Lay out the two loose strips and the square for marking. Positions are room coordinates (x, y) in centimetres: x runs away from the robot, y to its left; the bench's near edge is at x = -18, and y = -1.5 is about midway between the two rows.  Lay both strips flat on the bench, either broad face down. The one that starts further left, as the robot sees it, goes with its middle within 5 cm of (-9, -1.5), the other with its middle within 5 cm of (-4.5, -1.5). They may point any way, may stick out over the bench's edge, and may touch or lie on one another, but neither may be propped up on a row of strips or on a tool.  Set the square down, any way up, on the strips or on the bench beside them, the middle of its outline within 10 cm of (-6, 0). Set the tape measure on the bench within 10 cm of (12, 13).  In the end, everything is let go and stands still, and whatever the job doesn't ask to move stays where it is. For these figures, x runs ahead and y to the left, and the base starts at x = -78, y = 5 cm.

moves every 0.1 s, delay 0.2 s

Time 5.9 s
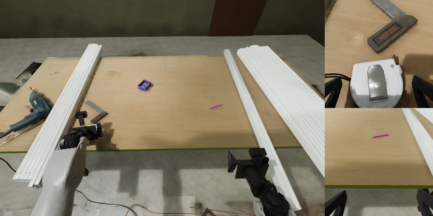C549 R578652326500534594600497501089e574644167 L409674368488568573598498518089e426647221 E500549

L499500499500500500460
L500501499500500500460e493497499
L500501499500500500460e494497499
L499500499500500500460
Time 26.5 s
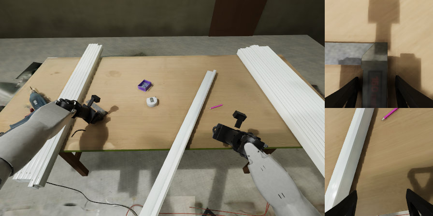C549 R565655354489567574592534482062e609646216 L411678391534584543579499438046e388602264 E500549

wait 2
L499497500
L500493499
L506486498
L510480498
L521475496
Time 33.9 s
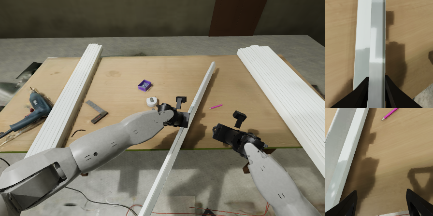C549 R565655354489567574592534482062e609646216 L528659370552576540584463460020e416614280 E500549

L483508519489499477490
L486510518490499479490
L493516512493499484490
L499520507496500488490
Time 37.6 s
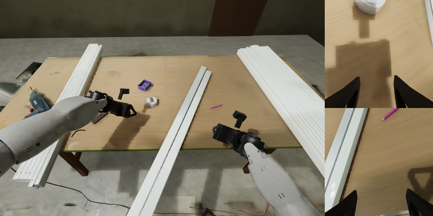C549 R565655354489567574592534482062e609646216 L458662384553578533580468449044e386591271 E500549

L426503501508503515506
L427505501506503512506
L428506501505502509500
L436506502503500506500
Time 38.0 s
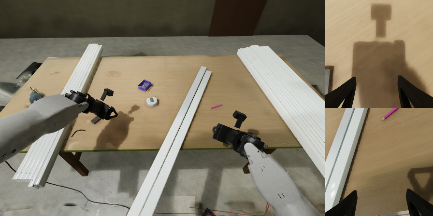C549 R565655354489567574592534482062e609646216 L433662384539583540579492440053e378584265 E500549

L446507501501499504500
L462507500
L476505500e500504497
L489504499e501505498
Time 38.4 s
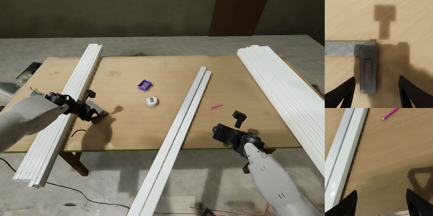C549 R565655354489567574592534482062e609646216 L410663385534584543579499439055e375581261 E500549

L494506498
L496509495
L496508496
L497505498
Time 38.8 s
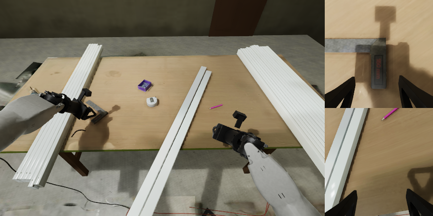C549 R565655354489567574592534482062e609646216 L407662386534583544579500438055e375581261 E500549

L498501500
hold
hold
L501502502
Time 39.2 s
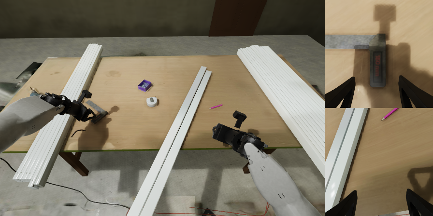C549 R565655354489567574592534482062e609646216 L406664385534584543579500439055e375582261 E500549

L503504504
L506511508
L509516510
L511523510
L512527509
L509525508
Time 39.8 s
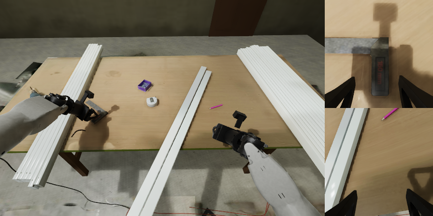C549 R565655354489567574592534482062e609646216 L408668388533584543579500439055e378584264 E500549

L507521506
L504513504
L502508502
L501504501499500500460
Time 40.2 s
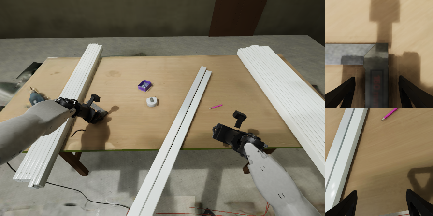C549 R565655354489567574592534482062e609646216 L412677391534584543579500439055e383589268 E500549

L500502500499500500460
L499501499500500500460
L501501498500500500472
L501501499500500500472
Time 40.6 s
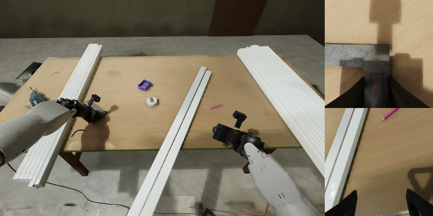C549 R565655354489567574592534482062e609646216 L411678392533584543579500439029e384589269 E500549

L501501498499500500472
hold
L502498499
L503494498
L511488496
L519483496
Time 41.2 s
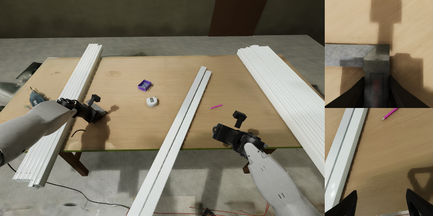C549 R565655354489567574592534482062e609646216 L411678392533584543580500440029e384589269 E500549

L530478495501502499490
L537474496502502499490
L549471494502503499490
L557471492503503499490
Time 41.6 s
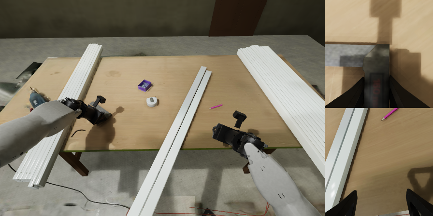C549 R565655354489567574592534482062e609646216 L420676387532586540579499438029e382588267 E500549

L564476490502504498490e503507499
L567480489502505498490e507511502
L568489487501505499490
L572494482500505499490
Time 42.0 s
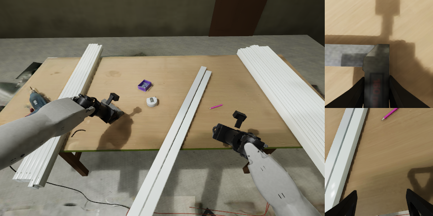C549 R565655354489567574592534482062e609646216 L441666383534585540577499436029e382589266 E500549

L573494483501505498490
L572491487502505498490
L571492488502505499490
L572492488502505499490
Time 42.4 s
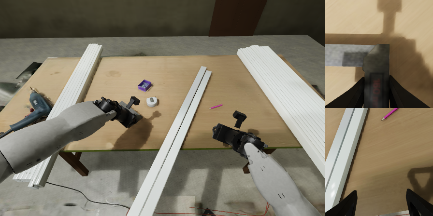C549 R565655354489567574592534482062e609646216 L467667375536586537573499431029e387594269 E500549

L573494487501504498490
L573496487501504497490
L567501488501504498490
L563503488501503498490e530510519
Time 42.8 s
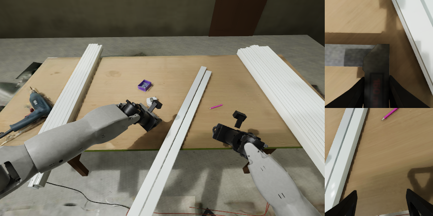C549 R565655354489567574592534482062e609646216 L492666370538585536569500427029e396601275 E500549

L552505490e526504518
L544502495501502499490
L530496504503501499490
L521496506503500499490
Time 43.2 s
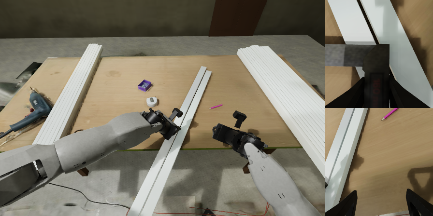C549 R565655354489567574592534482062e609646216 L514672362540586532566498425029e407606280 E500549

L512498505e506491511
L506500504e501487511
L502494507501500499522
L499492509501499499522
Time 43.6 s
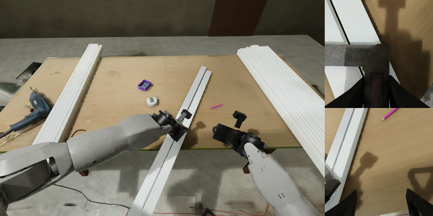C549 R565655354489567574592534482062e609646216 L523673361541585534565499424029e412607283 E500549

L500494506501499499521
L499495506e499491506
L499495505e498491505
L499494505
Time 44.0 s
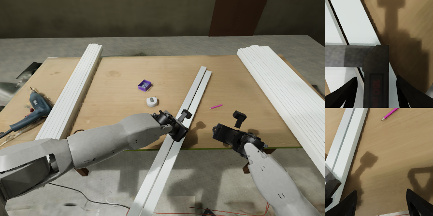C549 R565655354489567574592534482062e609646216 L523672362542585533565498424049e412605285 E500549

L499496504
L499502499
L499503499
L499502499
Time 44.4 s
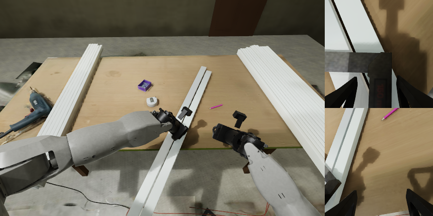C549 R565655354489567574592534482062e609646216 L523670364542584535565499424050e412603286 E500549

hold
hold
L500495500
L500492500
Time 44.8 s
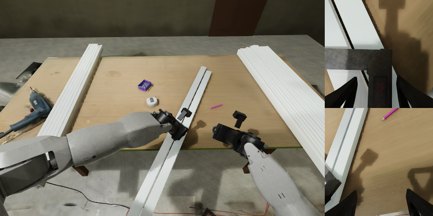C549 R565655354489567574592534482062e609646216 L523671363542584535565499424050e411603286 E500549

L495485499501499500500
L491479497501498500500e486482503
L480473495501494499500e476480496
L470468497503492499500
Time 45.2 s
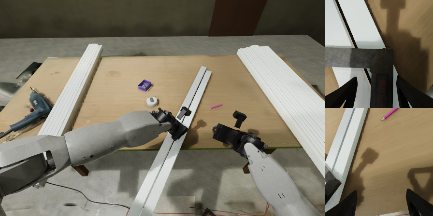C549 R565655354489567574592534482062e609646216 L522668363541584535566499425050e409601285 E500549

L458469494504488497507
L448479486503485497507
L444490480502483497509
L443497479502483498505e461493460
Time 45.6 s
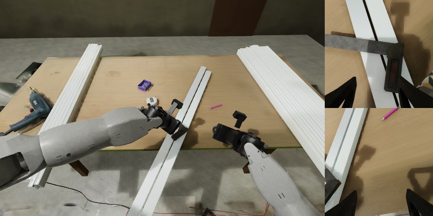C549 R565655354489567574592534482062e609646216 L510655362538581545576501435053e398595280 E500549

L453499482502485498506e469493467
L461498487502488498500
L474498492502492499500
L484499493501495499500
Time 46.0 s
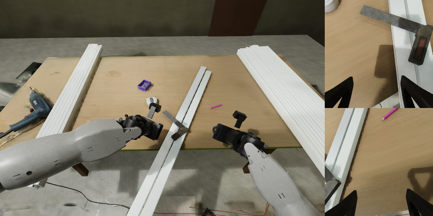C549 R565655354489567574592534482062e609646216 L489653356529578555589500453061e385593267 E500549

L494500495
L499500497
hold
hold
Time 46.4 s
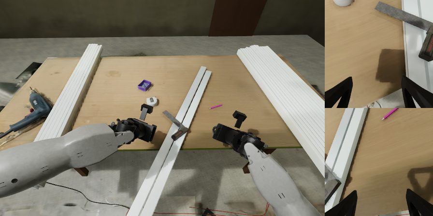C549 R565655354489567574592534482062e609646216 L484652354526577558591500459062e381592262 E500549

hold
hold
hold
hold
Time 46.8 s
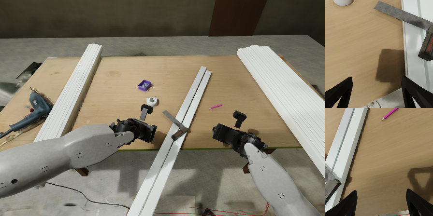C549 R565655354489567574592534482062e609646216 L484652354526577558591500459062e381592262 E500549

hold
hold
hold
hold
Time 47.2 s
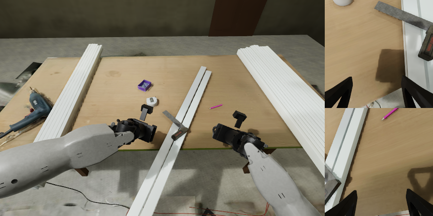C549 R565655354489567574592534482062e609646216 L484652354526577558591500459062e381592262 E500549

hold
hold
hold
hold
